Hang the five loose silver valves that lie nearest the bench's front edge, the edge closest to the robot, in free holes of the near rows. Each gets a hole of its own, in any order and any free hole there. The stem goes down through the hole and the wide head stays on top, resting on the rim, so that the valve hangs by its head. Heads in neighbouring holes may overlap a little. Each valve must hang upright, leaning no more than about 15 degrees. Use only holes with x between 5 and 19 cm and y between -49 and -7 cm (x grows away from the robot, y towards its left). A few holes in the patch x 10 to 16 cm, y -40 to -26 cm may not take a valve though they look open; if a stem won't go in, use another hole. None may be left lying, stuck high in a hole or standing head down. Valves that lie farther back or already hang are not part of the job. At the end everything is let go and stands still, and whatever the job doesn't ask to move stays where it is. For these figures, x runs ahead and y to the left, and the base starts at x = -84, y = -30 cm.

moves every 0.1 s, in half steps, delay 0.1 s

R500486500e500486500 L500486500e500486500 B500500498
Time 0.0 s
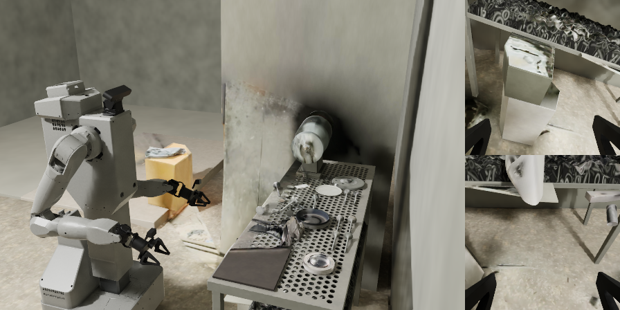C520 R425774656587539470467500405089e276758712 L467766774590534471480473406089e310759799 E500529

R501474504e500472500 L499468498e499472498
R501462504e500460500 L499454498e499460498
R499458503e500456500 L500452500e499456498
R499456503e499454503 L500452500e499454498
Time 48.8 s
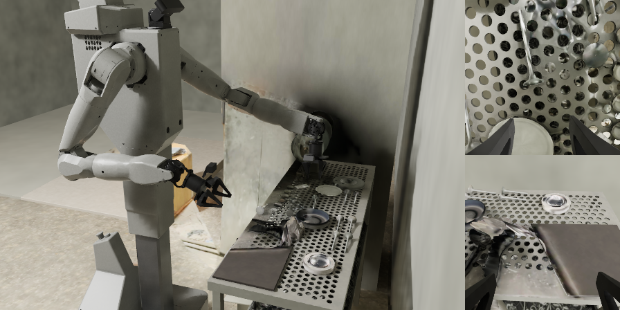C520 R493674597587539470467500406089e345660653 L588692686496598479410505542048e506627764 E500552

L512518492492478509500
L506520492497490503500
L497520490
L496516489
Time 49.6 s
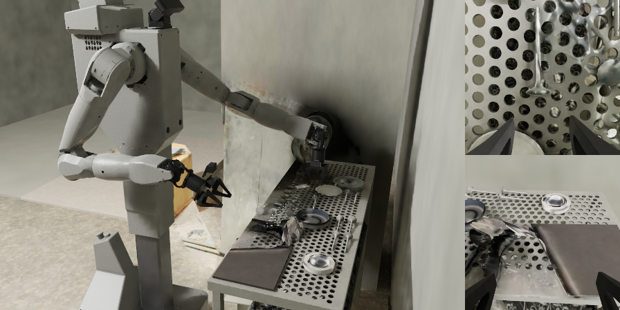C520 R493674597587539470467500406089e345660653 L590700684493596474404501528048e505630758 E500552

L500506494
L501498496
L501494497
L501494497
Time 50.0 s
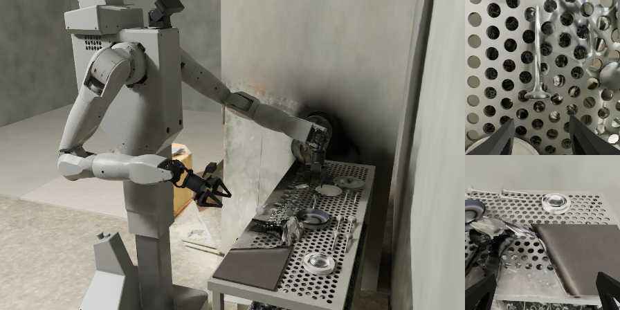C520 R493674597587539470467500406089e345660653 L590701684492596474404500527048e505630756 E500552

L501494497
L502494499
L502494499
L500496500
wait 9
L502520493
L506542487
L501548483
L494540481
L494532483
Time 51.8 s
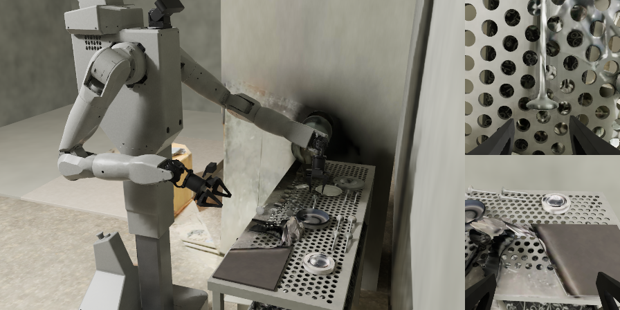C520 R493674597587539470467500406089e345660653 L591709683493596473404500526048e504631752 E500552

L496532487
L496526493
L496516495
L499506496
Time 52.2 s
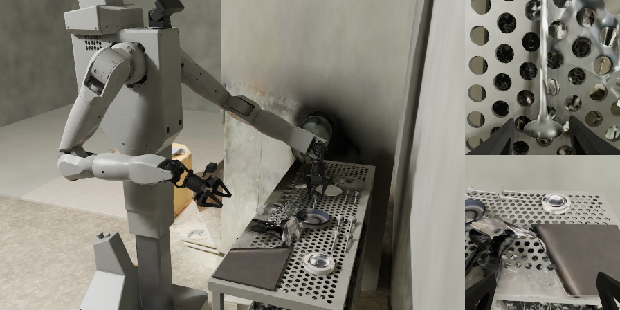C520 R493674597587539470467500406089e345660653 L590714680492596473404500526048e504632748 E500552

hold
L500498500502500499460
L500498500502500499460
L500498500502500499467
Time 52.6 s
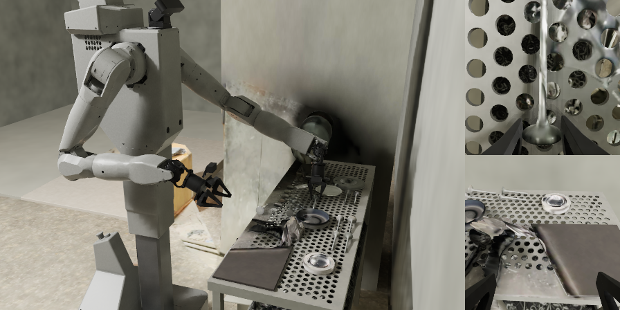C520 R493674597587539470467500406089e345660653 L590715680492596473404500526032e504633747 E500552

L500498500502500499470
L499498498500500500470
L499498498500500500470
L500460500505504496490
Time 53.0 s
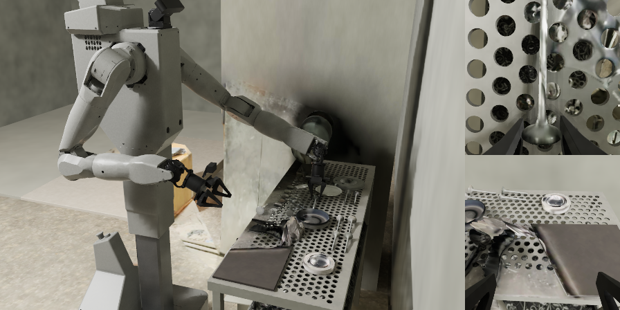C520 R493674597587539470467500406089e345660653 L590715680492596473404500527032e504632748 E500552

L501420502508508491490
L503396501511514488490
L515392508513514483490
L516410503517516480490
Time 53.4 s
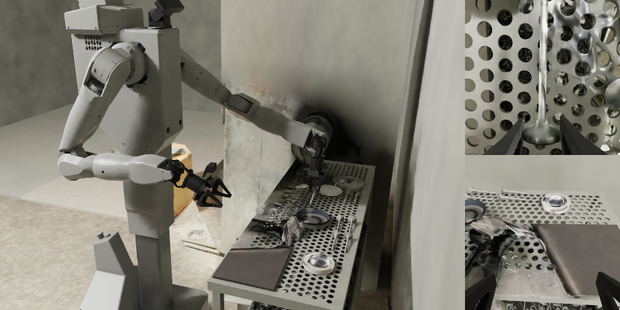C520 R493674597587539470467500406089e345660653 L589703679496598481406503534032e505630753 E500552

L509432495519520479490
L504452492521522481490
L499460485519522481490
L504462486519520479490
